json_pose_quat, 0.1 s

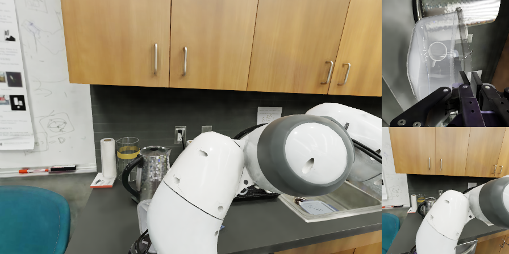R 461 368 216, 71 -70 4, -9 -3 100, 10. Camera 55 516 670, 80 -54 -26, -55 -84 6
{"arm": {"position": [0.461, 0.368, 0.216], "rotation": [0.653, 0.649, 0.241, 0.307], "gripper": 0.010}}

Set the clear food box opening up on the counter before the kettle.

{"arm": {"position": [0.457, 0.371, 0.208], "rotation": [0.664, 0.639, 0.271, 0.279], "gripper": 0.000}}
